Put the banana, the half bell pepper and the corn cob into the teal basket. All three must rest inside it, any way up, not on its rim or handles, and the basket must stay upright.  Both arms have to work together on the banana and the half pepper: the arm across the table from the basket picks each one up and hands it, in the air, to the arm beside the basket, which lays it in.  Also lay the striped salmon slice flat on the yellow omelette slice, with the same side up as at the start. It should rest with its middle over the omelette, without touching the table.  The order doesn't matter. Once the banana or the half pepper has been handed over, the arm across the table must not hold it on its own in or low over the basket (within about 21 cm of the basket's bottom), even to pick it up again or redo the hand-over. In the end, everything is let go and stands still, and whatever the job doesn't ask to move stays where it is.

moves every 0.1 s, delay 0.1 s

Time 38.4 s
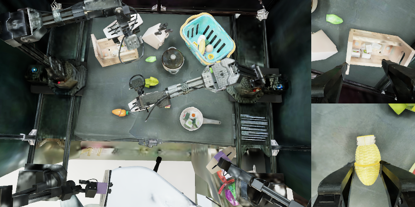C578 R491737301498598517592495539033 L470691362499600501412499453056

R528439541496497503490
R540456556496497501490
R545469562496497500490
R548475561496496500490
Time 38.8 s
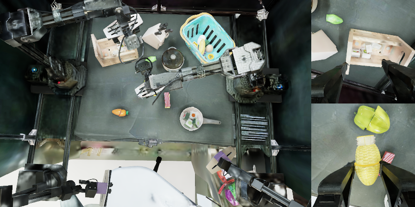C578 R503721318497599513590497544033 L470691362499600501412499453056

R549478559497496500490
R549479558497496500490
R549480559497496499490
R549482559496496499490
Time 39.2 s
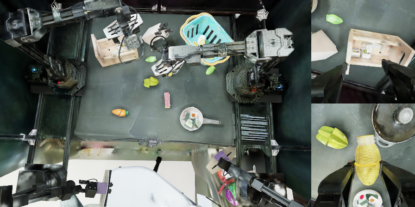C578 R518715337497599510588498548033 L470691362499600501412499453056

R550482559496496499490
R549483558496496499490
R549483558496497499490
R548484557496497499490
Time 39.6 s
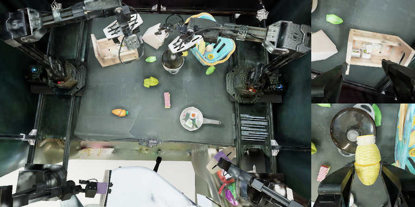C578 R536709359498600505584499554033 L470691362499600501412499453056

R549484558496497499490
R546486555496496499490
R543486552497497499490
R526498535
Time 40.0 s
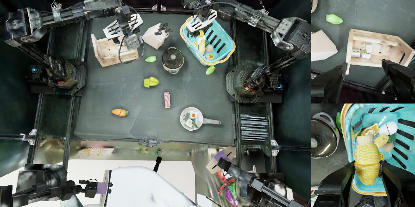C578 R556704381501600500581499558033 L470691362499600501412499453056

R512510520
R500511506
R498509500
R498506499
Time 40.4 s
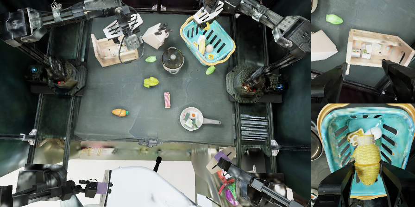C578 R560705386500600501581499558033 L470691362499600501412499453056

R498505499
R498505499
R499503499
R499502500
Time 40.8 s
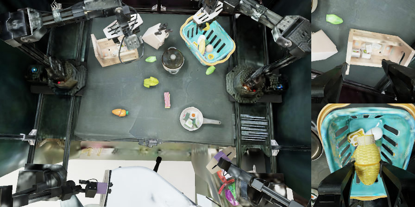C578 R559706386500600500581500559033 L470691362499600501412499453056

hold
hold
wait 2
R502507500499493500490
R506513501499486500490
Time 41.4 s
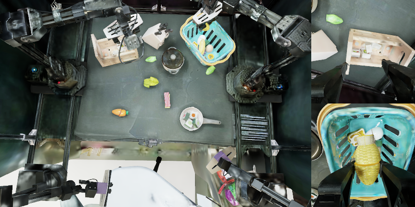C578 R559707386500600500579500561033 L470691362499600501412499453056

R507532502500486500490
R505548501500490500490
R503557500500495500490
R501557499
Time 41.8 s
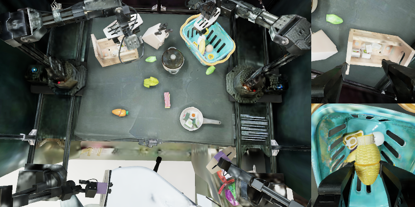C578 R561718387500600499570501571033 L470691362499600501412499453056

R501545499
R501533499
R500517499
R500508499
